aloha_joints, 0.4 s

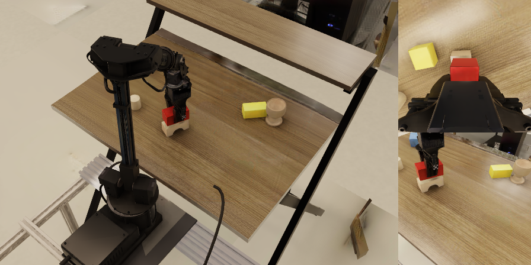R joints 21 7 33 4 50 44, 254 103 63, -2 0 -100, -44 -90 1, 30. Camera -286 -401 824, 52 41 -75, 61 -79 -1
[0.367, 0.114, 0.572, 0.062, 0.878, 0.767, 0.60]

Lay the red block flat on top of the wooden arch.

[0.375, 0.113, 0.559, 0.053, 0.881, 0.754, 0.00]
